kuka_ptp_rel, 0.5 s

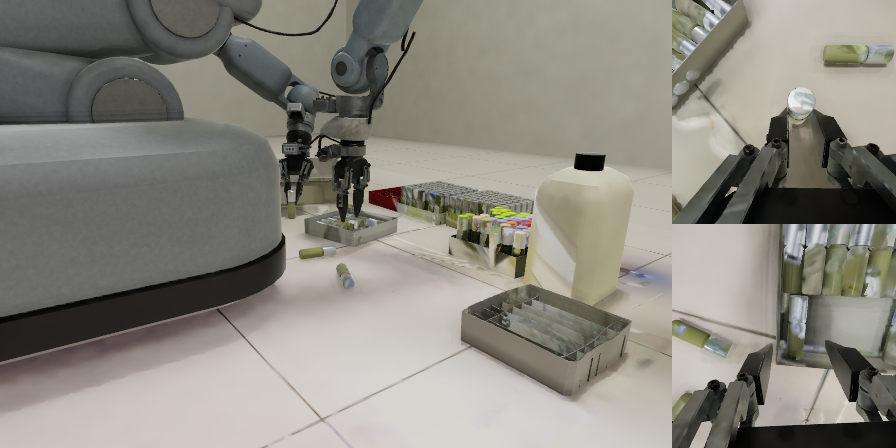R joints 14 85 -117 91 61 -32 -2, 270 -40 62, -1 2 -100, 94 34 0, 49. L joints 39 -48 29 -65 16 -34 67, 262 205 44, -37 -43 -82, -75 66 -1, 19. Camera -275 -802 310, 53 80 -28, 83 -55 0

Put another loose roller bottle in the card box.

R: PTP_REL {A1 5.08, A2 1.30, A3 -2.67, A4 5.21, A5 -12.23, A6 2.09, A7 -6.89}
R: GRIP(49.7)
L: PTP_REL {A1 2.56, A2 6.01, A3 3.98, A4 -19.22, A5 13.02, A6 21.21, A7 -6.23}
L: GRIP(7.0)
